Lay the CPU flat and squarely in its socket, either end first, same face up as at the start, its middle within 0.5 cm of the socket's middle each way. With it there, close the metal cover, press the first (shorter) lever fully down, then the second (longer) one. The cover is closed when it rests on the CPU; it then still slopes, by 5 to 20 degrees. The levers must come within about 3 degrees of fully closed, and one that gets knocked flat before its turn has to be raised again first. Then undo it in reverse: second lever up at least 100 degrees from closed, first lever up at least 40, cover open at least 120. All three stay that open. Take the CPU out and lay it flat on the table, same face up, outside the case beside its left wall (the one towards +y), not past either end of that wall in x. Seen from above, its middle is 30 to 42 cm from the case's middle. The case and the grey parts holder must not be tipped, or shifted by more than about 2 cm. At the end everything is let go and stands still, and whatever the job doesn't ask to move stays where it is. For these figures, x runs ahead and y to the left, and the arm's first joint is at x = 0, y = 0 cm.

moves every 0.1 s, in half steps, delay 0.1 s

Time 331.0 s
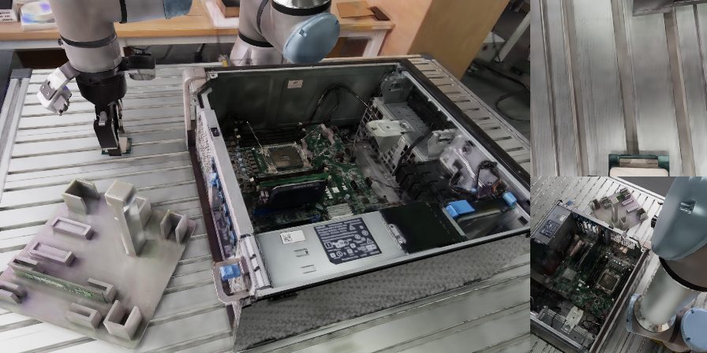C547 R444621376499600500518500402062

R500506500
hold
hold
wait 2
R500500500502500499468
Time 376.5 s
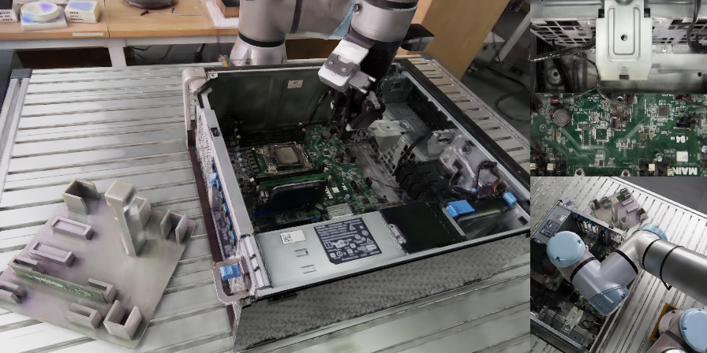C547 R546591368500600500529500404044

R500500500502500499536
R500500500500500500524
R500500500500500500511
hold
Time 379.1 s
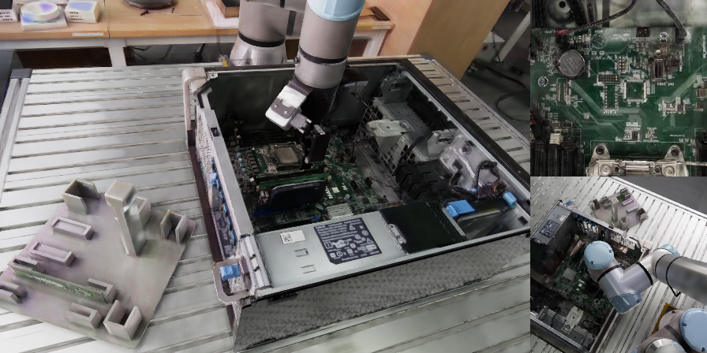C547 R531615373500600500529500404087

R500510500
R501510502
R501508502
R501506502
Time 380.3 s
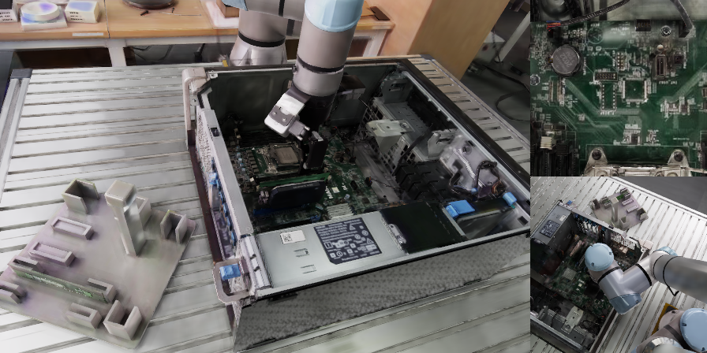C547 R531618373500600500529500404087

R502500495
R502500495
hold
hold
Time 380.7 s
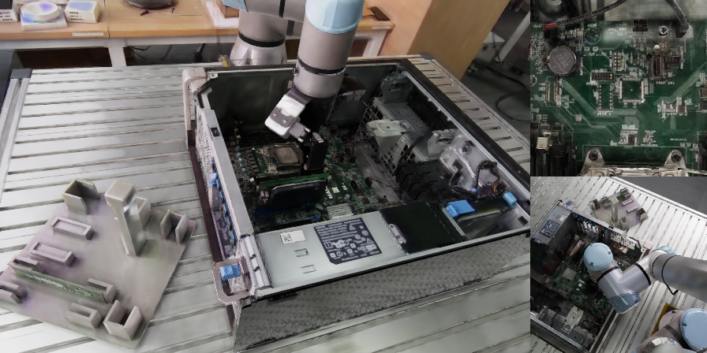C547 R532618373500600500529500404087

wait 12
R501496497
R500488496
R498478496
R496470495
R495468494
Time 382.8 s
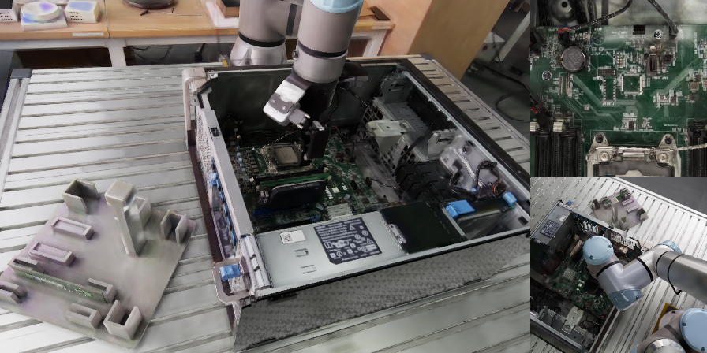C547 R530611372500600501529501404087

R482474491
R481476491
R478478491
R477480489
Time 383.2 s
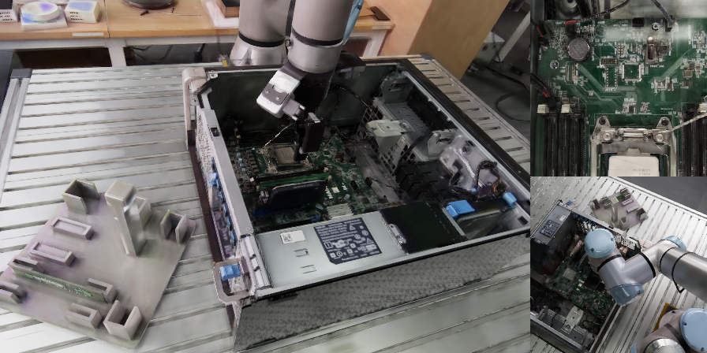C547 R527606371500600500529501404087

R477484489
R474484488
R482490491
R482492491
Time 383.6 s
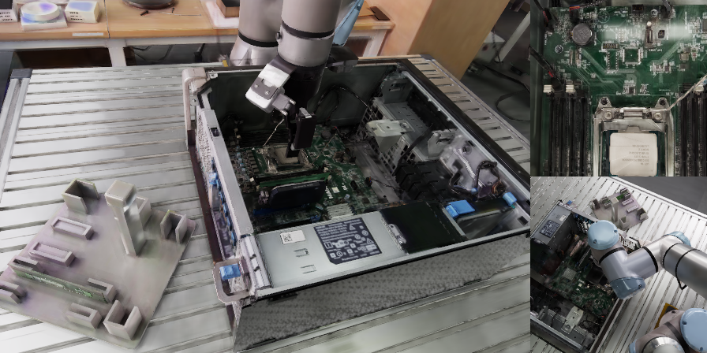C547 R522604370500600501529501404087

R482492491
R481492491
R483494492
R485496492
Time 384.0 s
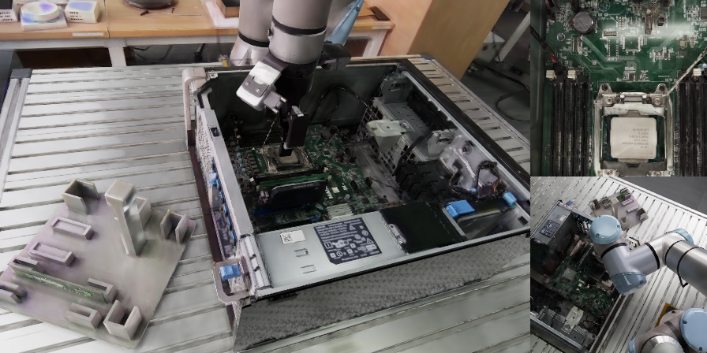C547 R519603369500600500529501404087

R482496491
R488498493
R488498493
R490500494
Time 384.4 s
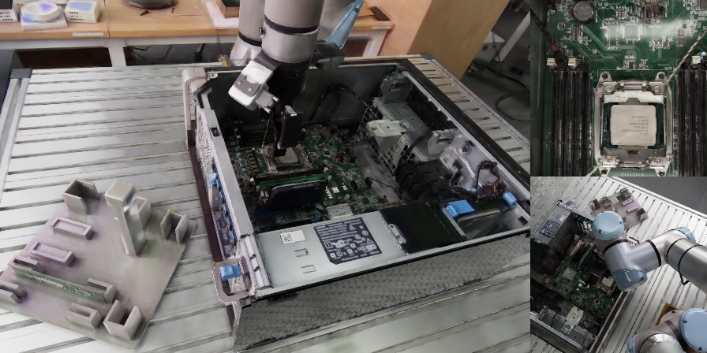C547 R516603368500600500529501404087

R488500493
R488500493
R489500492
R492498497
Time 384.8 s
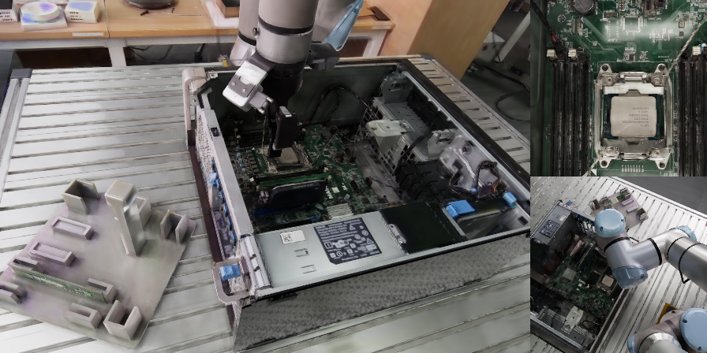C547 R515603367500600501529501404087

R496498502
R498496505
R501500506
R507492506
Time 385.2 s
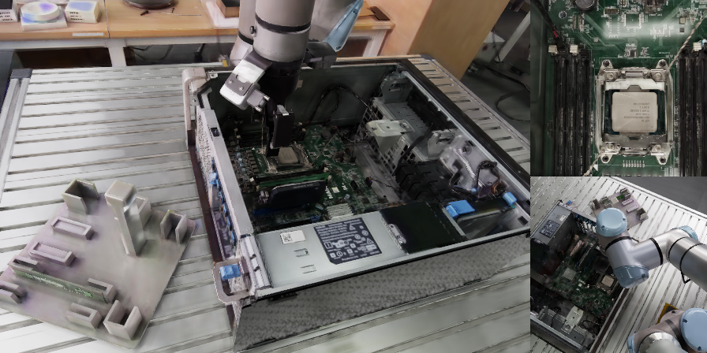C547 R514602368500600500529500404087

R514484507
R513486505
R507494501
hold
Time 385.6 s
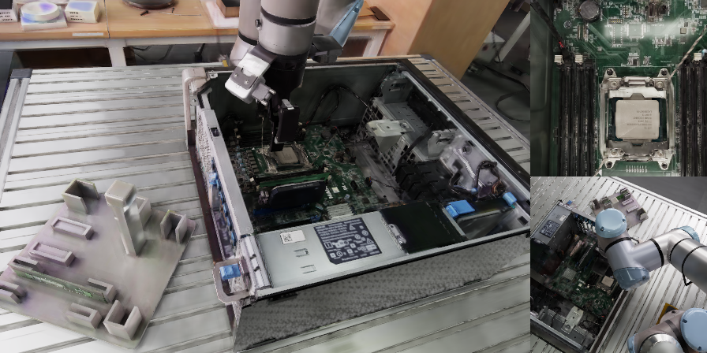C547 R515600369500600500529500404087

hold
R512502503
R523504507
R531506510
R520504506
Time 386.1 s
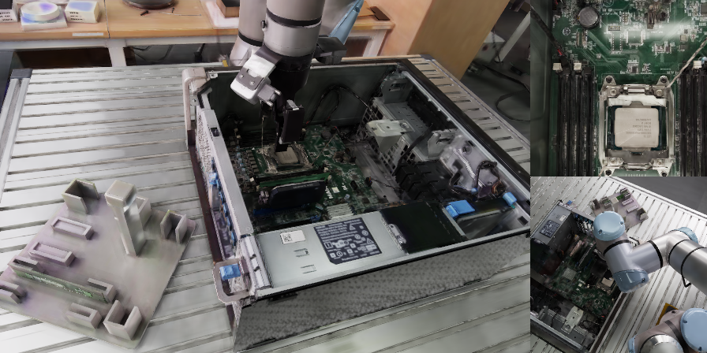C547 R518601369500600500529500404087

R515506504500500500460
R511506504500500500460
R509506505500500500460
R504504503500500500460
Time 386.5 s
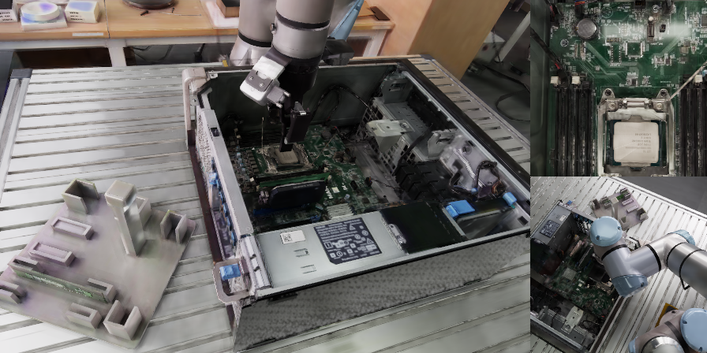C547 R521602370500600500529500404054

R500502500500468500469
R500500500500436500477
R500500500502414499490
R500500500500416500500
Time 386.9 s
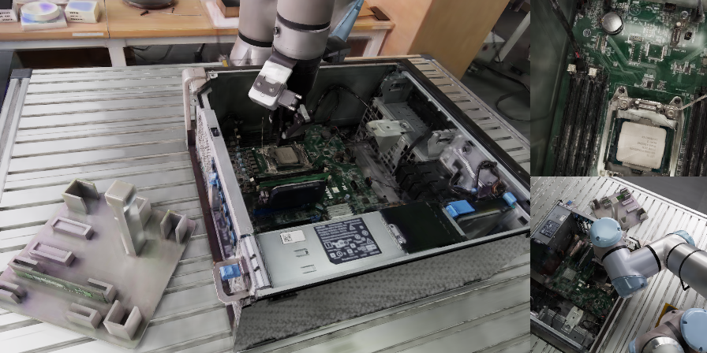C547 R521602370500600500552500414024

R500500500500416500500
R501500502500416500500
R500504500500432500500
R500510500500450500500
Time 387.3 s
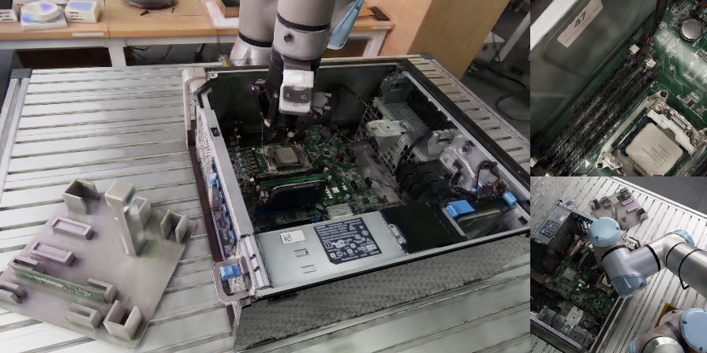C547 R521602370500600500588500453023

R500514500500462500500
R499514503500462500500
R498514501500460500500
R498514501500460500500
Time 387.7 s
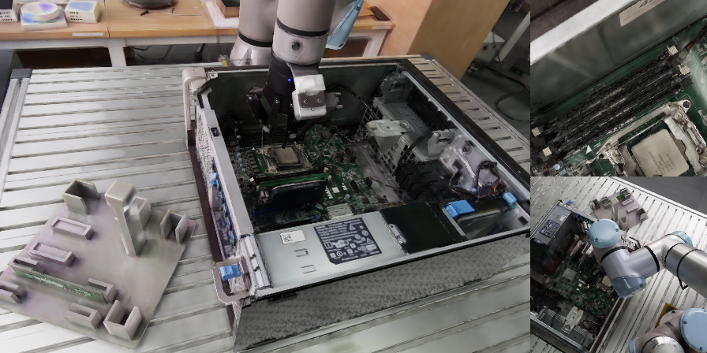C547 R521604370500600500598500479023

R498516501500462500500
R498514501500462500500
R498510501500476500500
R498508501501478502500
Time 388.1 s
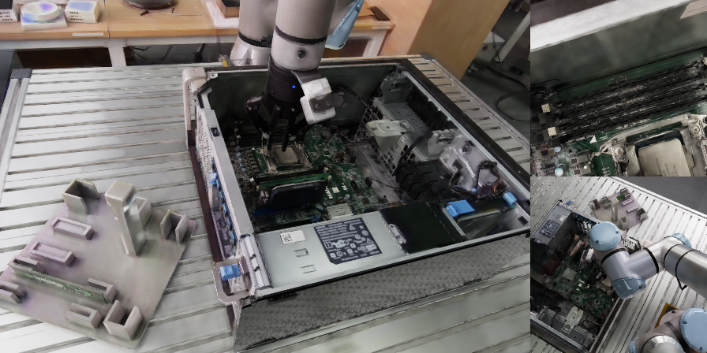C547 R521607370500600500600500503023

R498510501501476502500
R500510500502474499500
R501510502502478499500
R501508502500480500500
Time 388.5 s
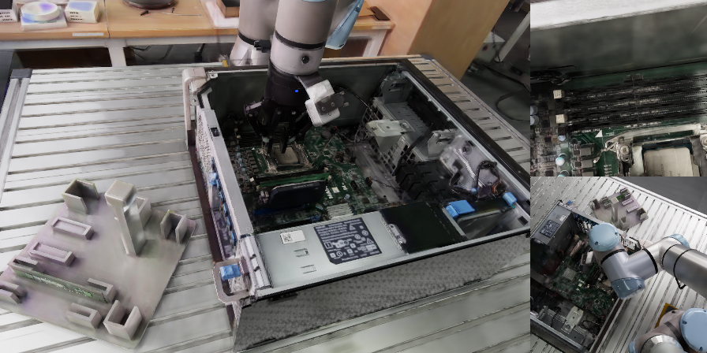C547 R521608370500600500598500519023

R498508501500476500500
R500506500500482500500
R500508500500492500500
R500506500
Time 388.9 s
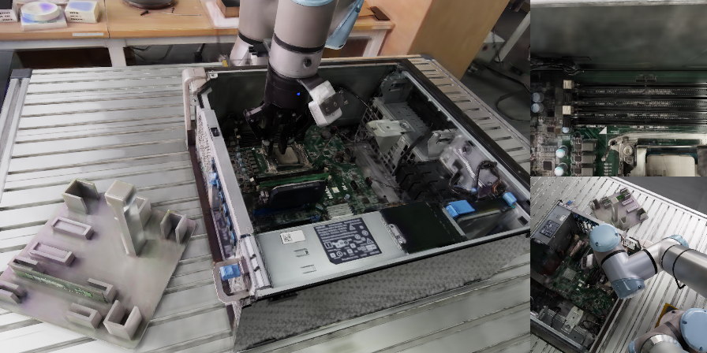C547 R520609370500600500596500529023

R499508503
R501506502
R500506500
R500506500
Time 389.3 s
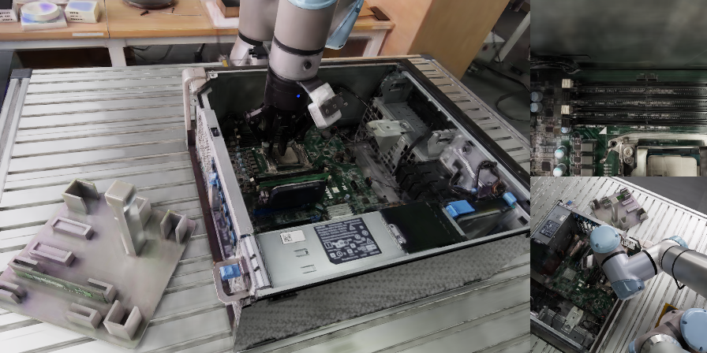C547 R520611370500600500596500529023

R501506502
R501508502
R501506502
R500506500
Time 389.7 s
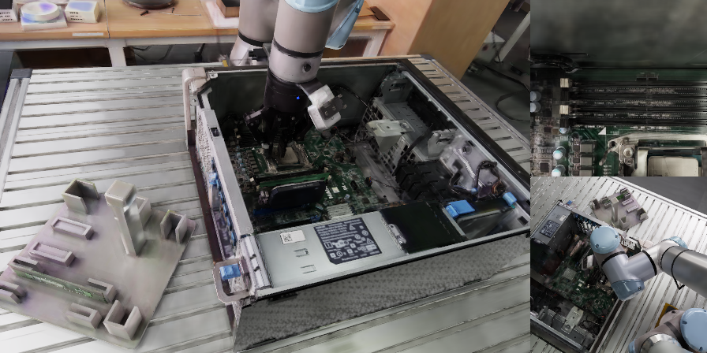C547 R520611370500600500596500529023

R501506502
R501506502
R501504502
hold
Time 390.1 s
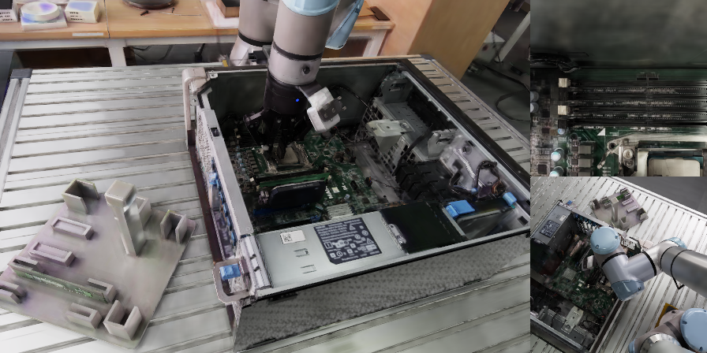C547 R520612370500600500596500529023

hold
hold
R500502500500500500476
R500502500500500500476
R500500500500500500477
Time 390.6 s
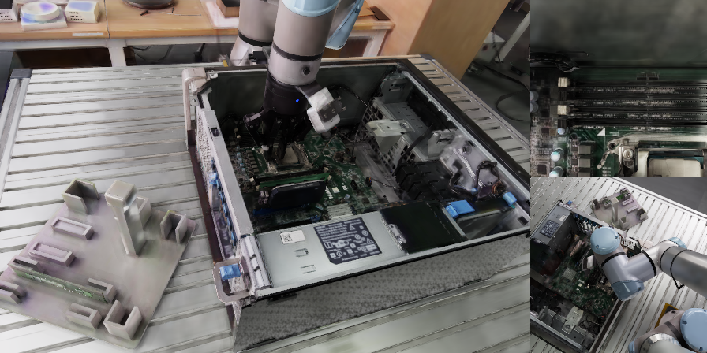C547 R520612370500600500596500529018

R501500502500500500487
R501500502500500500487
R501500502500500500487
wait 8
R501490502
R504480503
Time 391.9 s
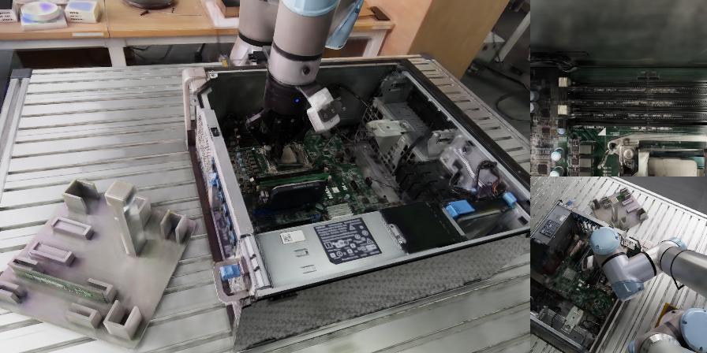C547 R520612370500600500596500529013

R506474504
R508474503
R508476503
R510474502
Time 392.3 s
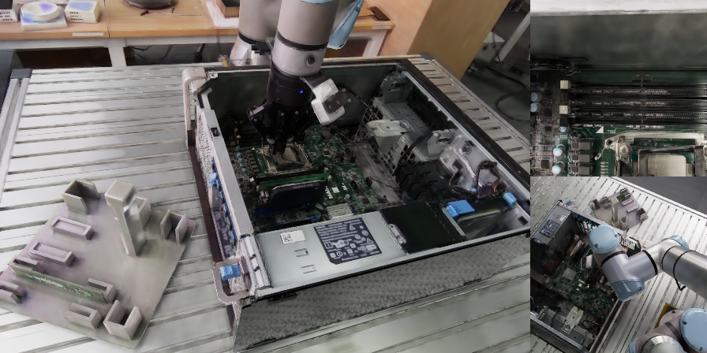C547 R522608371500600500596500529012

R511476504
R512476503
R513478505
R515478504
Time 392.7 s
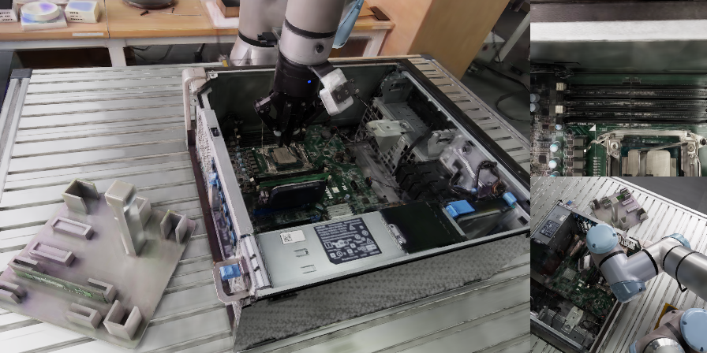C547 R524604372500600500596500529010

R517484503500500500514
R520488504
R522492505500500500509
R525490506
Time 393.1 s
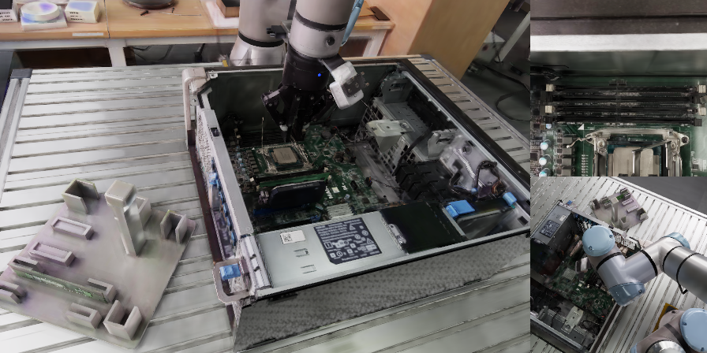C547 R527602373500600500596500529021

R524488504500500500494
R521486503
R521488503
R522490505
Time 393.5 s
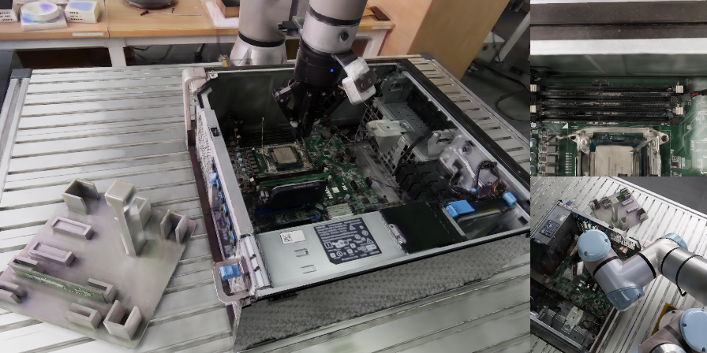C547 R532600374500600501596500529018

R525492506
R525494506
R525500506
R524502504
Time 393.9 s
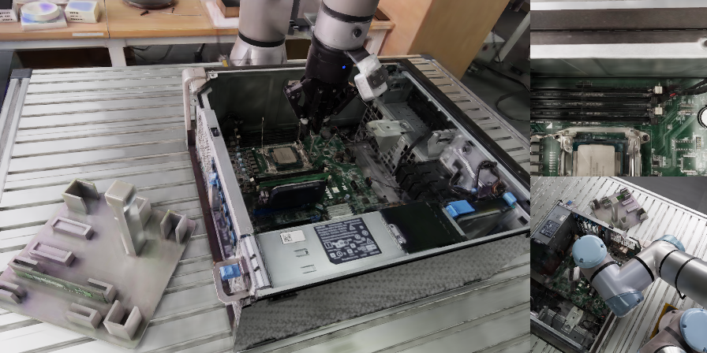C547 R536599375500600501596500529018

R516502501
R514506502
R512508503
R515510504
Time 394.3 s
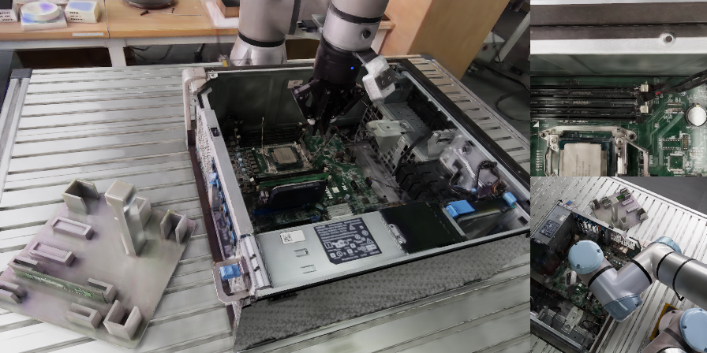C547 R540600376500600500596500529018

R513508505
R512508503
R512508503
R510508502
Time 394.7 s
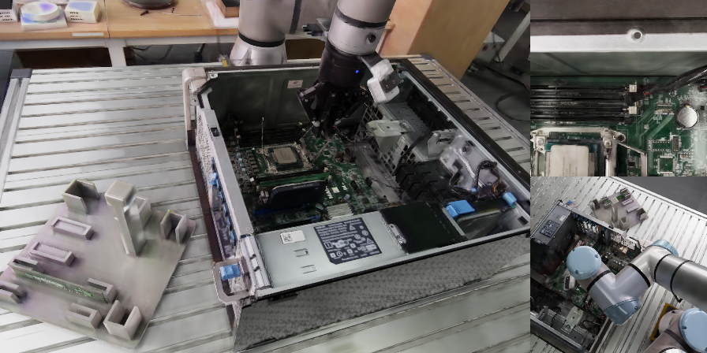C547 R542601377500600500596500529018

R507506501
R507502501
R507500501
R510500502
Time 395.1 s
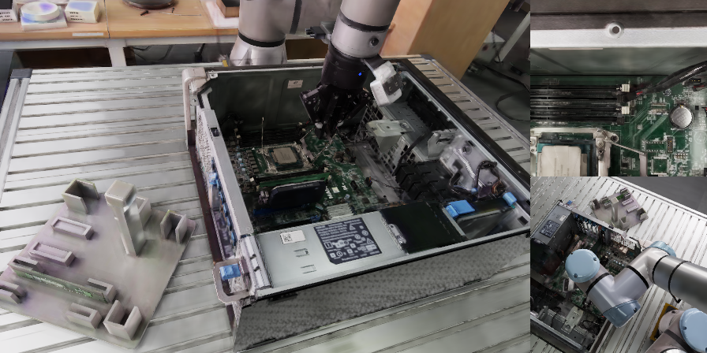C547 R544602377500600500596500529018

R507500501
R504488500
R502474499
R501472497
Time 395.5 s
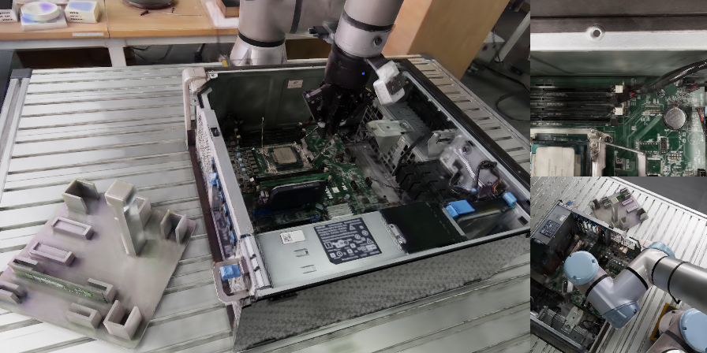C547 R545601378500600501596500529018

R501484497
R499496498
hold
hold
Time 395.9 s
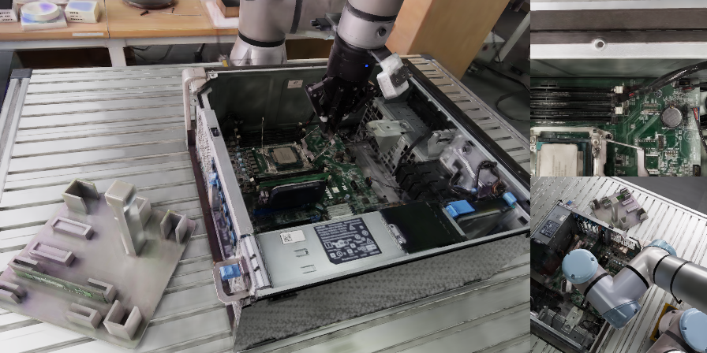C547 R545599378500600501596500529018

hold
R490496494498516501500
R481494491500532500500
R474496492500544500500
R477502493500544500500
R478504495500544500500
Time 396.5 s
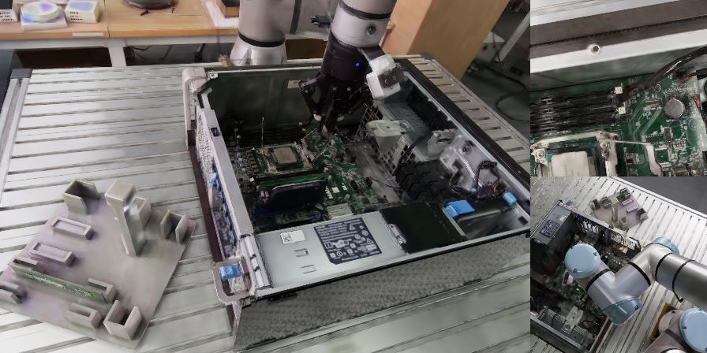C547 R541598377500600500600500507018

R478506495500544500500
R478506495500544500500
R480506494500546500500
R478506495500546500500
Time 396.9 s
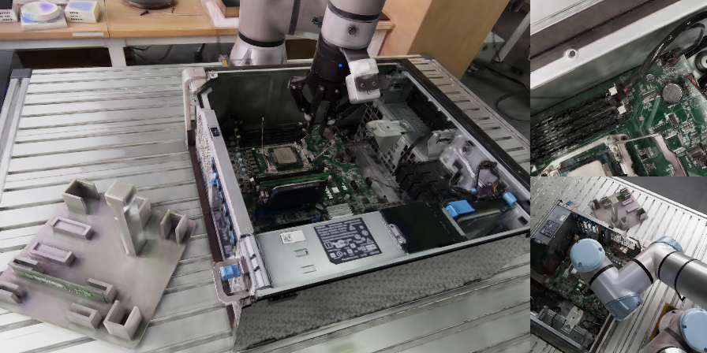C547 R538599375500600500598500482018

R478508495502546499500
R478508495500544500500
R480506494500544500500
R478506495500544500500
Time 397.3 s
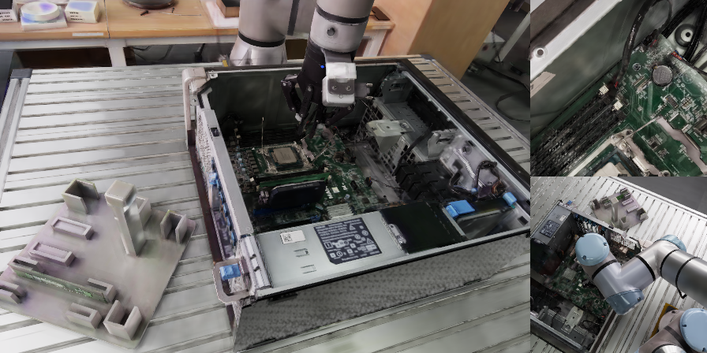C547 R534600374500600500589500454018

R478506495502544499500
R486506498502528499500
R490508498500528500500
R490510498500532500500
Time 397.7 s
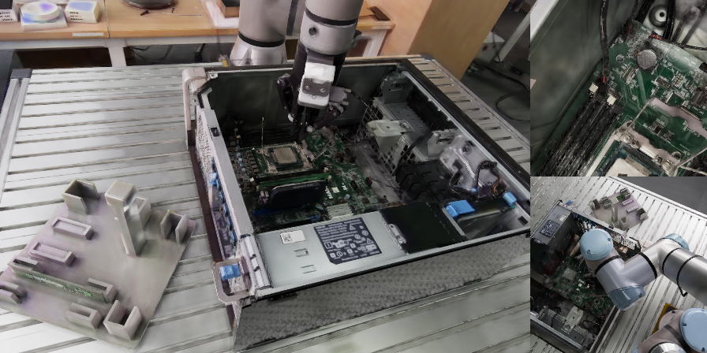C547 R531601373500600500575500434018

R490510498500528500500
R491508500502526499500
R491510500500526500500
R491510500500530500500
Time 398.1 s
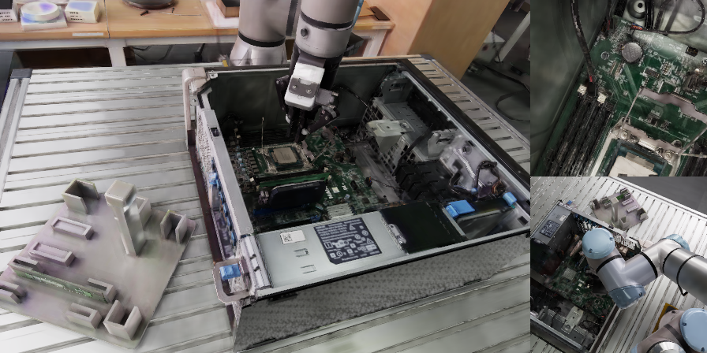C547 R529602373500600500563500422018

R493510499500526500500
R493508499502524499500
R491510500502524499500
R493508499500520500500
